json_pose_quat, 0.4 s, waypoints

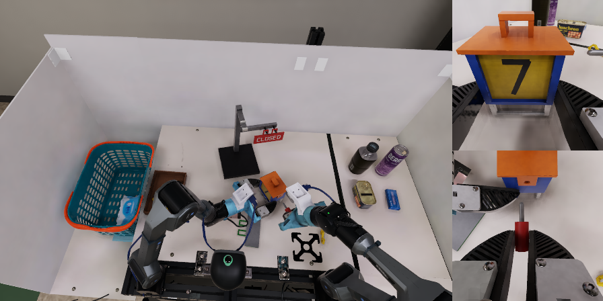R 202 -168 100, 37 21 -90, 51 -86 1, 16. L 296 -91 50, 49 -83 -25, -86 -51 -1, 80. Camera -142 44 952, 57 2 -82, 6 -100 1
{"right": {"position": [0.202, -0.168, 0.100], "rotation": [0.055, -0.940, -0.259, -0.214], "gripper": 0.016}, "left": {"position": [0.296, -0.091, 0.050], "rotation": [0.301, 0.685, -0.394, 0.534], "gripper": 0.080}}

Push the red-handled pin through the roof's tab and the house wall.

{"right": {"position": [0.215, -0.165, 0.105], "rotation": [0.052, -0.940, -0.257, -0.218], "gripper": 0.000}, "left": {"gripper": 0.039}}
